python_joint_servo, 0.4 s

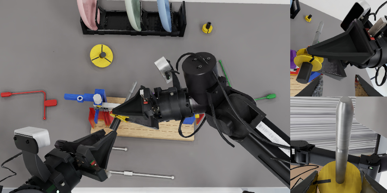R joints 42 74 75 -28 -49 66, 191 34 335, -5 94 -33, 4 -33 -94, 39. L joints -94 55 75 -47 -50 -65, 129 59 389, 73 -61 -31, -29 -69 67, 29. Camera -5 9 853, 42 -4 -91, 0 -100 4
right.servo_j([0.725, 1.292, 1.309, -0.492, -0.852, 1.146])
right.gripper.move(0.039)
left.servo_j([-1.642, 0.960, 1.314, -0.818, -0.865, -1.127])
left.gripper.move(0.029)

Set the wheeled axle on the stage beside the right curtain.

right.servo_j([0.677, 1.278, 1.349, -0.496, -0.977, 1.188])
right.gripper.move(0.000)
left.servo_j([-1.642, 0.960, 1.314, -0.818, -0.865, -1.126])
left.gripper.move(0.028)
